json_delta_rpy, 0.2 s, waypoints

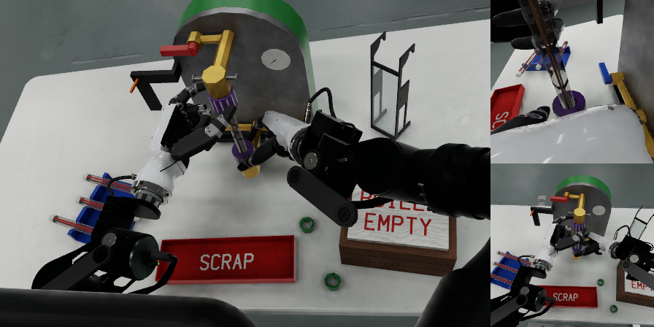R 442 -11 80, -2 91 -41, 98 -6 -18, 52, tips -42 116 190, -42 184 204, -49 122 151, -69 128 142, -89 134 133. L 439 -8 225, 51 -76 41, 84 54 -6, 51, tips 37 87 198, 40 170 210, 44 111 154, 66 116 149, 87 119 142. Camera 6 -209 714, 53 25 -81, 13 -97 -22

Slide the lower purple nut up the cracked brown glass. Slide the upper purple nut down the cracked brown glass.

{"right": {"position": {"x": -1.2, "y": 1.3, "z": -0.6}, "rotation": {"roll": 0.3, "pitch": 0.1, "yaw": 0.2}, "grip": 0.61, "thumb": {"thumb_x": 0.0, "thumb_y": 0.4, "thumb_z": -0.1}, "index": {"index_x": -0.1, "index_y": -0.5, "index_z": 0.1}}, "left": {"position": {"x": 0.2, "y": -0.1, "z": -2.2}, "rotation": {"roll": 0.1, "pitch": 0.3, "yaw": 0.1}, "grip": 0.56, "thumb": {"thumb_x": 0.0, "thumb_y": 0.6, "thumb_z": 0.0}, "index": {"index_x": 0.0, "index_y": -0.6, "index_z": 0.0}}}
